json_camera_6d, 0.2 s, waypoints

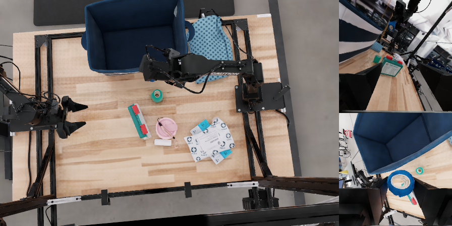R -54 -150 1211, -48 -14 86, 81 29 50, 47. L -334 8 1294, 99 -11 1, 9 74 -67, 80. Camera 1479, 0 -18 -98
{"right": {"position": [-0.054, -0.150, 1.211], "rotation": [0.321, -0.947, 0.021, 0.814, 0.287, 0.505], "gripper": 0.047}, "left": {"position": [-0.334, 0.008, 1.294], "rotation": [-0.064, -0.668, -0.741, 0.085, 0.736, -0.671], "gripper": 0.080}}

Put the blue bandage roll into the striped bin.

{"right": {"position": [-0.070, -0.250, 1.154], "rotation": [0.428, -0.903, -0.030, 0.672, 0.296, 0.679], "gripper": 0.003}, "left": {"position": [-0.334, 0.008, 1.294], "rotation": [-0.065, -0.668, -0.741, 0.086, 0.736, -0.671], "gripper": 0.080}}
